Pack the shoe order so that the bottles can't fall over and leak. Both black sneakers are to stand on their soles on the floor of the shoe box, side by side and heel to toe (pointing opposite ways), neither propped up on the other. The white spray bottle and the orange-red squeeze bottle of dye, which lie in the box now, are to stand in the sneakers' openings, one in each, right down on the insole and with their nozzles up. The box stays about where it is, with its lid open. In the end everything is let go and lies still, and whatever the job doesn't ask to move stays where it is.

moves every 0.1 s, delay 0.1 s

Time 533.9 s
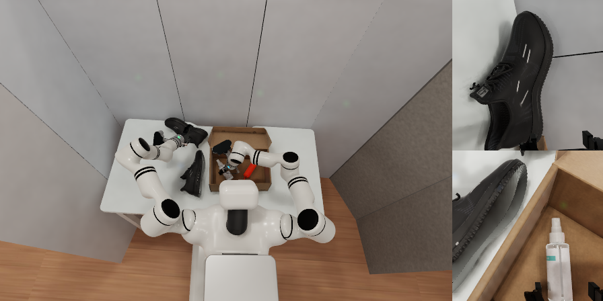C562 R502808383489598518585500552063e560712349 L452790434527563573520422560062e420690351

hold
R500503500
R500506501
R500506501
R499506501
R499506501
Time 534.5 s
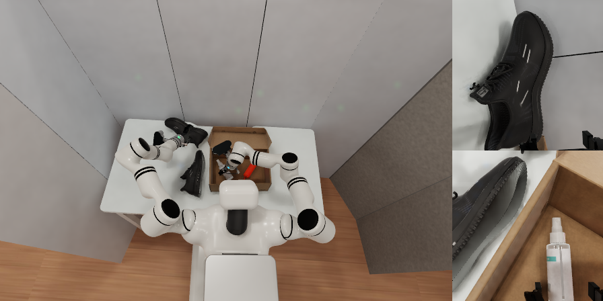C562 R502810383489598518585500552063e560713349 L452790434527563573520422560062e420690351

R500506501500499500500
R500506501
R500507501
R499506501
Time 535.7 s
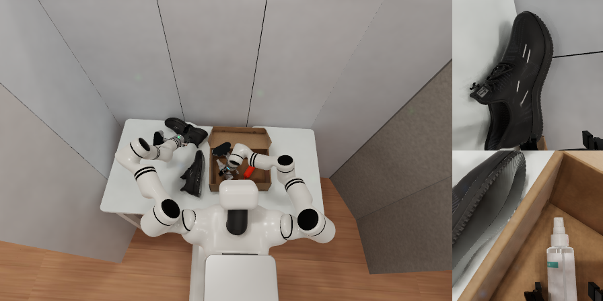C562 R502817385489598518585500553063e557715347 L451790434527563573520422560062e420690351

R499506500
R499506500
R499507500
R499506500
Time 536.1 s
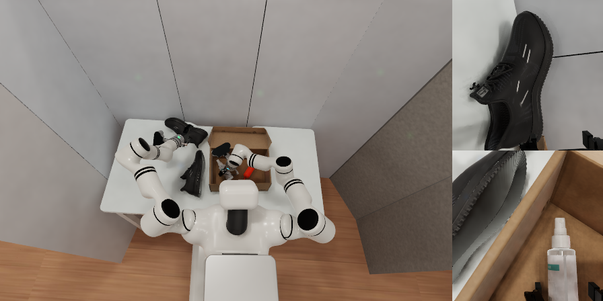C562 R502819386489598518584500554063e555716346 L451790434527563573520422560062e420690351

R498506500e495498500
R498507500e495498500
R496504502
R497504501
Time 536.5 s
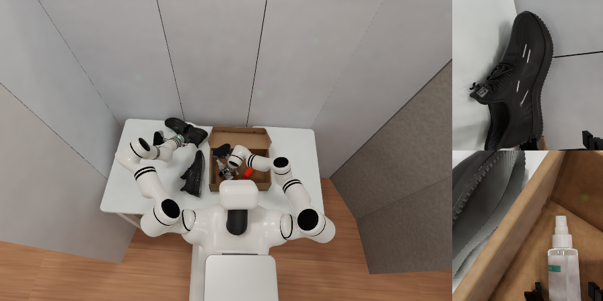C562 R502822386489598518584500554063e553717346 L451790434527563573520422560062e420690351

R498506501
R498505501
R497505500
R497505500
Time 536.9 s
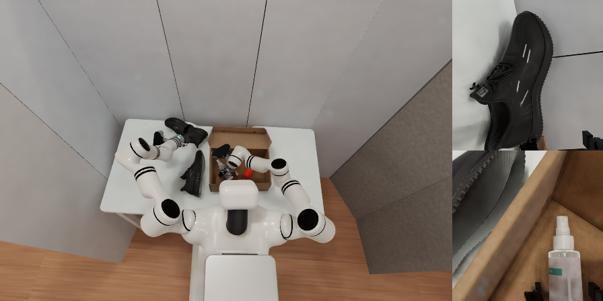C562 R502824387489598518584500554063e552718345 L451790434527563573520422560062e420690351

R497503500
R498500500
R498499500
hold
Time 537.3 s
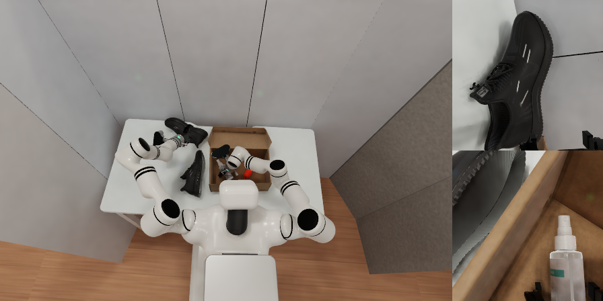C562 R501825387489598518584500554063e551719344 L451790434527563573520422560062e420690351

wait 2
R499499500500500501460
R499499500500500500460
R501500501500500500460
R501500500500500500460
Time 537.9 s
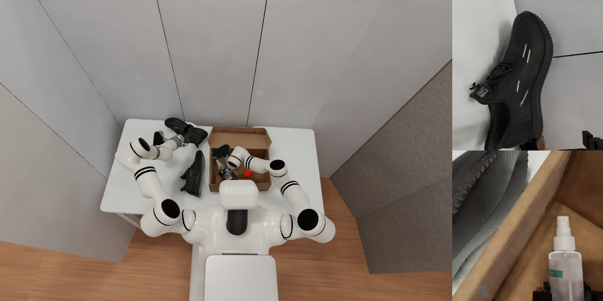C562 R501825387488598518584500554042e551719344 L451790434527563573520422560062e420690351

R500500499500500500460
R501500500500500500460
R502486500
R502471499
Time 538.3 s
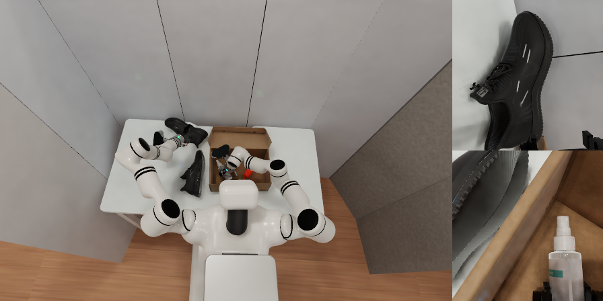C562 R500824386488598517584501554042e551717345 L451790434527563573520422560062e420690351

R504454497500505499490
R506444493500510499490
R508442487500513499490
R511444482500516499490
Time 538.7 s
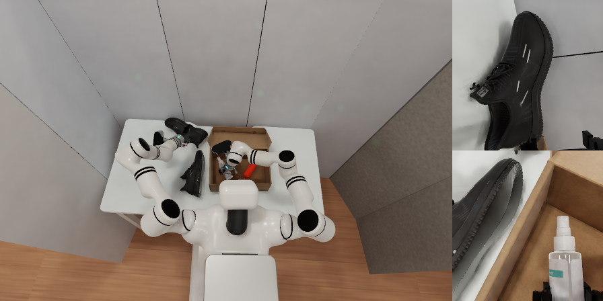C562 R501806382490598517590502543042e558707350 L451790434527563573520422560062e420690351

R511446480499517498490
R511447480499517498490
R512454482499518499490
R513462485499518499490
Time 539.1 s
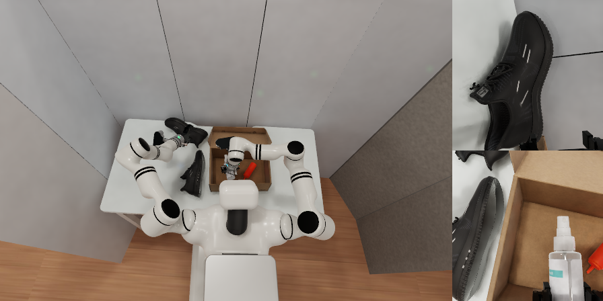C562 R506785373496599516599502516042e561695353 L451790434527563573520422560062e420690351

R515470489500518499490
R515475491500518499490
R516480493500518499490
R516483494500518499490
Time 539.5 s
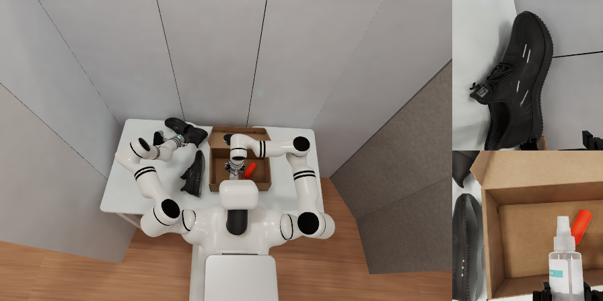C562 R511774368501599515599501488042e563687353 L451790434527563573520422560062e420690351

R517488495500518499490
R518490497500519500490
R519493498500519500490
R520496499500519499490
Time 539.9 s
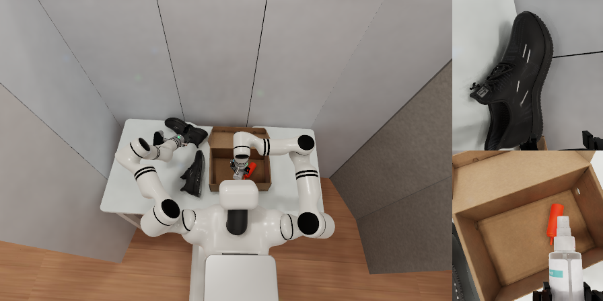C562 R518769366505599513592501460042e566684353 L451790434527563573520422560062e420690351

R519499500500519499490
R519500501500519500490
R521502501500519500490
R522503501500519500490
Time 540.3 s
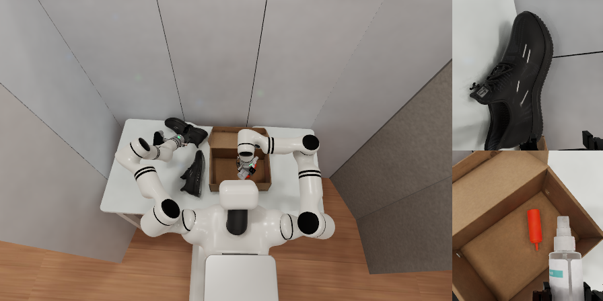C562 R525768366509599511576501436042e569684353 L451790434527563573520422560062e420690351

R521505500500519499490
R521506500500520499490
R521507500499520500490
R521507500499520499490
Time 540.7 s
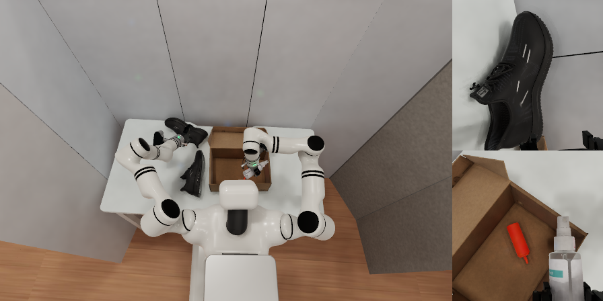C562 R533770366512599508555501416042e574685353 L451790434527563573520422560062e420690351

R521508500500520499490e511500498
R520509500500519499490
R520509500500519500490
R519509500500520500490
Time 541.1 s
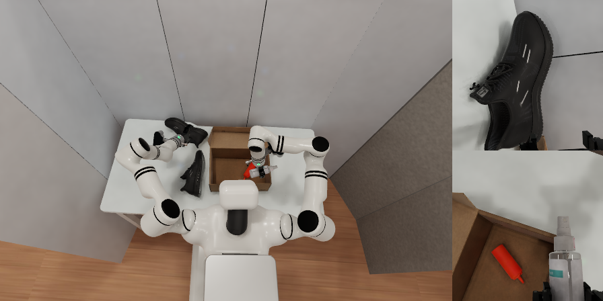C562 R542774367515599504528500404042e579686352 L451790434527563573520422560062e420690351

R520510499499520499490
R519511499499520499490
R520512499500520500490
R520512499500520500490
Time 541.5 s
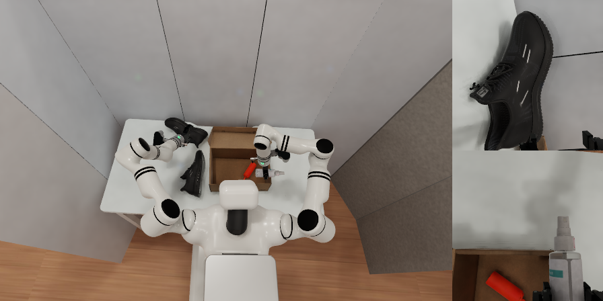C562 R549778367516599499499499400042e583689351 L451790434527563573520422560062e420690351

R521512499499520499490
R519512499499520499490
R519512499500520499490
R520513498500520499490
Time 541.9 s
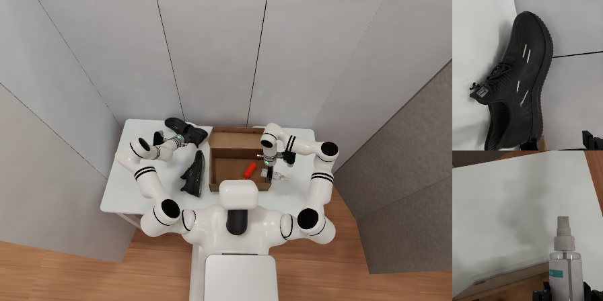C562 R557783366516599494470499405042e589691349 L451790434527563573520422560062e420690351

R520514498499520500490
R520514498499520500490
R520514498500520499490
R519514498499520499490
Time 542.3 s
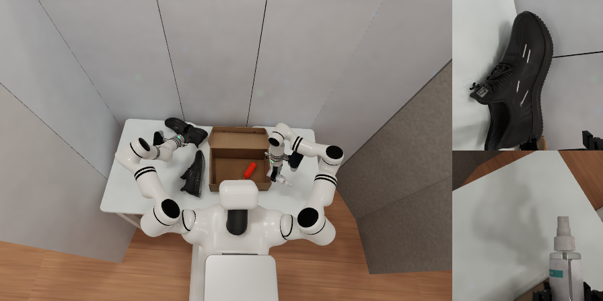C562 R564788366514598489444499417042e594695347 L451790434527563573520422560062e420690351

R519514498499520499490
R519514497499519499490
R512509498500511500490
R510508498500510500490
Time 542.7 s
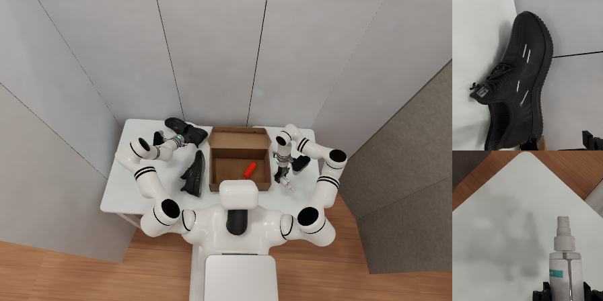C562 R572793366512598485425499434042e597698345 L451790434527563573520422560062e420690351

R510508499500511499490
R511508499499511499490
R508506499499508500490
R506506498500507500490
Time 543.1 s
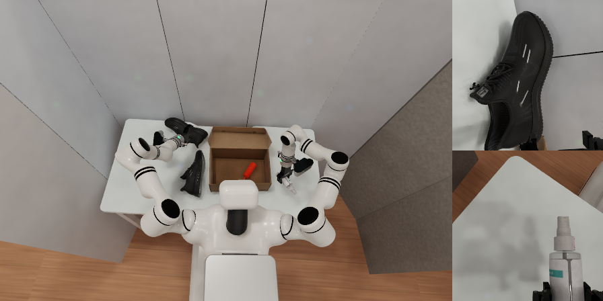C562 R576796366510598483416499446042e599699343 L451790434527563573520422560062e420690351

R505505498500507500490
R506505498500506500490
R506505499500506500490
R505504500500506500490
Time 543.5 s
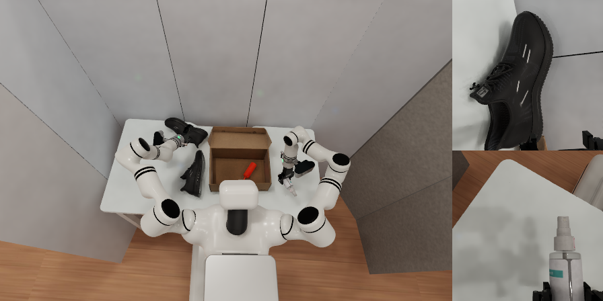C562 R578798365509598482412499453042e601700342 L451790434527563573520422560062e420690351

R503502500500503500490
hold
hold
hold
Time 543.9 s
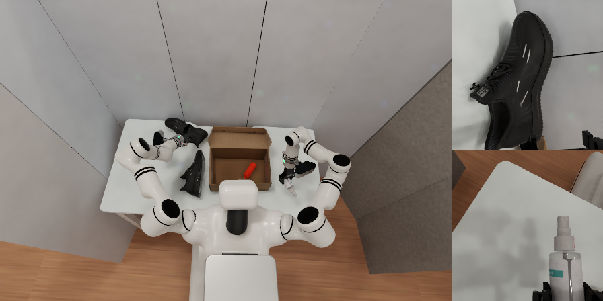C562 R579799365508598482410499457042e601701342 L451790434527563573520422560062e420690351

R499510495
R499520490
R498529484498500499490
R496533482
R495528485
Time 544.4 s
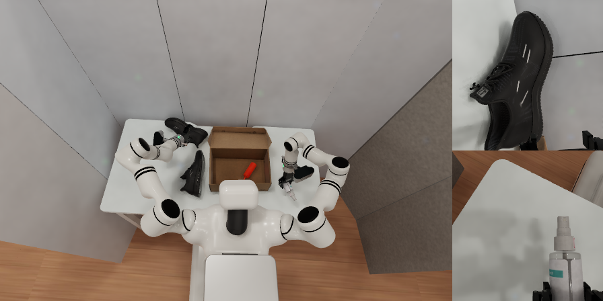C562 R579807361509598481410500457042e602705340 L451790434527563573520422560062e420690351

R497524489
R497522493
R498520493
R498516494
